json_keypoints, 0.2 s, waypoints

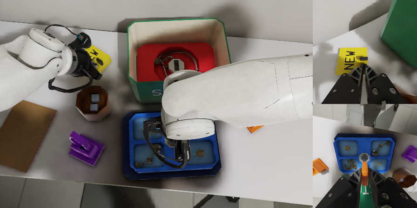R 308 -13 131, 14 3 -99, -15 99 0, 13. L 515 244 43, 43 -26 -86, -52 -86 0, 0. Camera 88 12 787, 39 4 -92, 9 -100 0
{"right": {"points": [290.9, -16.2, 249.7, 310.8, -29.2, 130.9, 305.8, 3.3, 131.0]}, "left": {"points": [462.9, 274.9, 147.1, 509.4, 235.0, 43.5, 519.8, 252.1, 43.5]}}

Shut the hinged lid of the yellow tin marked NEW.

{"right": {"points": [291.8, -12.1, 249.7, 309.2, -23.0, 131.0, 309.6, -3.0, 130.9]}, "left": {"points": [462.9, 275.0, 147.1, 509.4, 234.9, 43.5, 519.8, 252.0, 43.5]}}
